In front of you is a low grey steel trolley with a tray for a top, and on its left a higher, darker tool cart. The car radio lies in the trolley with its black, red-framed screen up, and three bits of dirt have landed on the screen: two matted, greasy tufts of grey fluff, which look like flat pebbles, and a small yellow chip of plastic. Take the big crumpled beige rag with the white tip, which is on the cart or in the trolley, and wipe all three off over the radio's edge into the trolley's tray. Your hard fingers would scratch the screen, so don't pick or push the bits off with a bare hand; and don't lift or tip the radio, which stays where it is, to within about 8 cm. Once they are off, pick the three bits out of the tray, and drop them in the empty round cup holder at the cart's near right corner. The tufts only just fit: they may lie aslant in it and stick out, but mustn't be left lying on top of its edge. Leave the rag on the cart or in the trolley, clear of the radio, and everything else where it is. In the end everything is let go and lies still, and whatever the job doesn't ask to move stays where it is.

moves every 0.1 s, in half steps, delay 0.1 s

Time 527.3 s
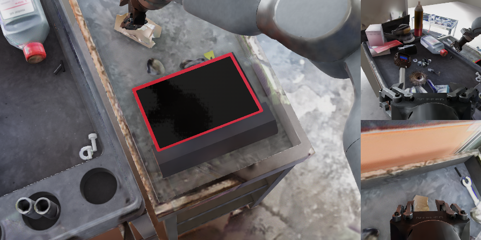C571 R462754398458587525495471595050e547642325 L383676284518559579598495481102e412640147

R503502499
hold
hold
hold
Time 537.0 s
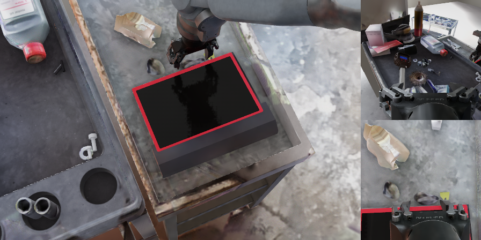C571 R504762372499600505593499536066e563629329 L383676284518559579598495481102e412640147

R501508503
R499508502
R500508500
R499508502
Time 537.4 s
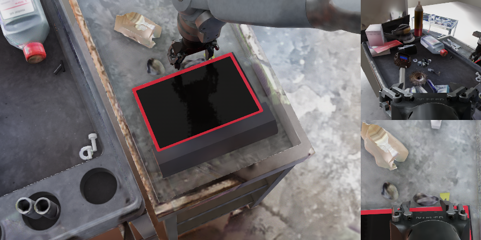C571 R504763372499600505593499536066e563631329 L383676284518559579598495481102e412640147

R501506503
R501504503
R502502501501500498487
R502502501501500498487
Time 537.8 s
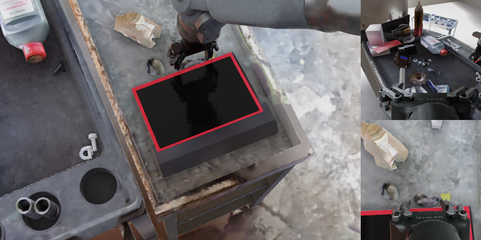C571 R504764372499600505593499536065e562631328 L383676284518559579598495481102e412640147

R500502500500500500490
hold
hold
hold
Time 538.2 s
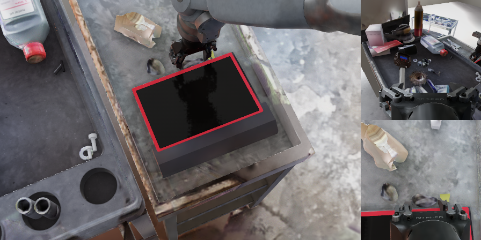C571 R504764373499600505593499536057e562631328 L383676284518559579598495481102e412640147

R501502498500498500506
hold
hold
hold
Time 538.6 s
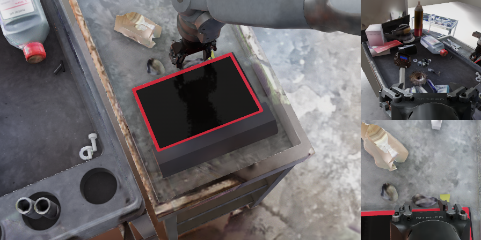C571 R504764373499600505593499536057e562631328 L383676284518559579598495481102e412640147

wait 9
R497502501
R495500504
R493500507
R494500508
R494500508
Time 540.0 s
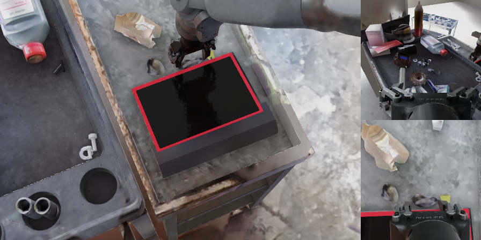C571 R503764373500600505593499537057e561632328 L383676284518559579598495481102e412640147

R493500510
R492500511
R492500511
R492500511
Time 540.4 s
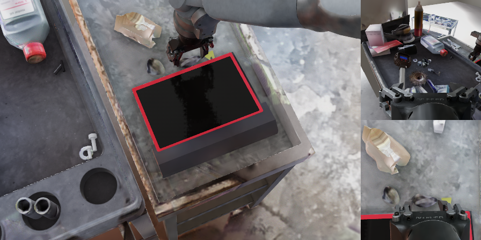C571 R502764374500600505593499537057e560632328 L383676284518559579598495481102e412640147

R492500511
R492500511
R492500511
R493500510
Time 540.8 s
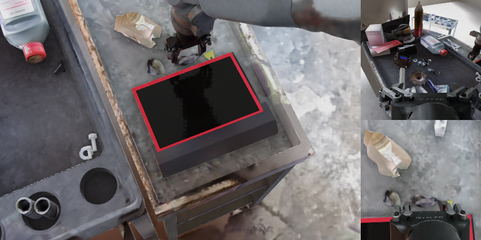C571 R501764376500600505593499537057e558633328 L383676284518559579598495481102e412640147

R497500508500502500514
R499500504500502500511
R502500504501500498508
R500496507
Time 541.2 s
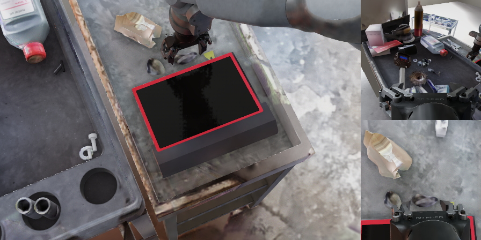C571 R500764376500600504593499537067e556633328 L383676284518559579598495481102e412640147

R500494507
R499496504
hold
hold
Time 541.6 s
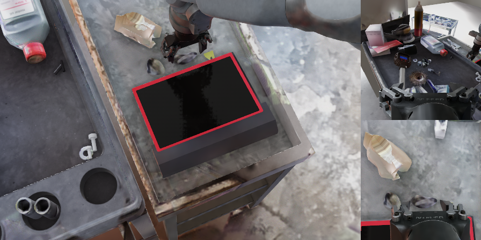C571 R500764377500600505593498536067e557632328 L383676284518559579598495481102e412640147

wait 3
R504488501502500501494
R510478500503500502494
R513472499503502502495
R512472496504500501500
R509476494
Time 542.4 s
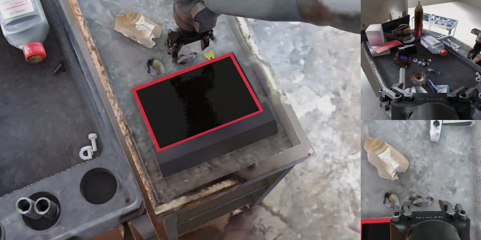C571 R502760377499600508593498535062e560629329 L383676284518559579598495481102e412640147

R515486496505500503486
R521494498508500503486e540492499
R525498493508500503490
R516498491505500503500
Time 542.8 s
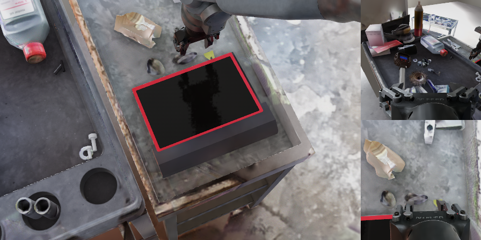C571 R506757377497599513594498535048e567625329 L383676284518559579598495481102e412640147

R516498491503500502500
R515498496506500502500
R515500496
R515502493502498501486
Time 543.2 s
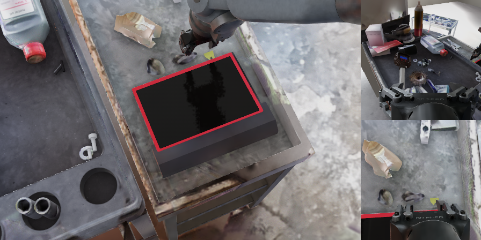C571 R508756377495598517594498535048e572624328 L383676284518559579598495481102e412640147

R514500497504500501486
R514500497504500501490
R512502496e506486499
R512502496503500502500e506486499
